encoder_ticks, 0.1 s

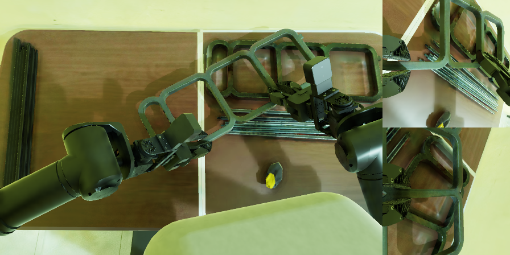R joints -12 -28 15 -114 -19 64 17, 518 -158 63, 59 39 -71, 55 -84 0, 16. L joints -19 50 -48 -130 48 52 7, 356 22 63, 39 -60 -70, -84 -54 0, 16. Camera 152 49 846, 29 2 -96, 7 -100 0
1914,1732,2223,752,1830,2771,2240,16,1828,2614,1501,569,2598,2636,2122,16

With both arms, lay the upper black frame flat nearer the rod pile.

1904,1728,2249,758,1834,2760,2252,0,1865,2631,1517,545,2616,2627,2166,0
